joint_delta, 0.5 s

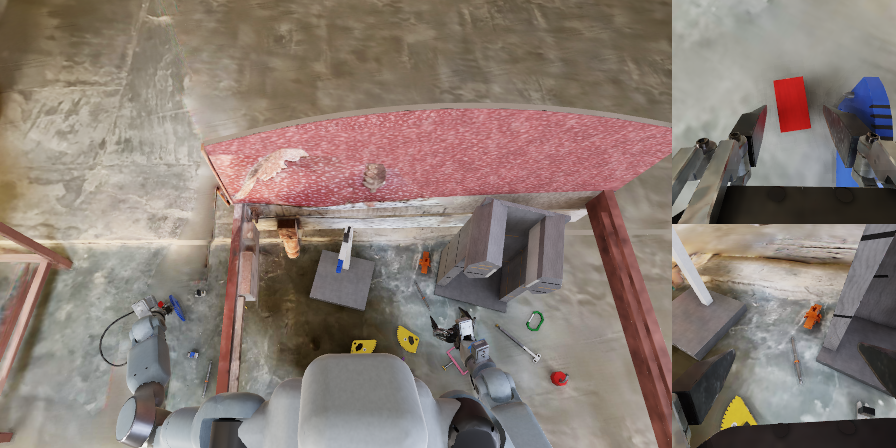R joints -120 48 43 113 34 -1 -7, 312 -338 229, 80 22 -56, 27 -96 1, 101. L joints 65 -41 -19 -49 -66 25 -2, 380 690 30, 42 26 -87, 52 -85 0, 49. Camera 53 30 1549, 40 -1 -91, -1 -100 0

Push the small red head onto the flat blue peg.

L499502503505498493507458
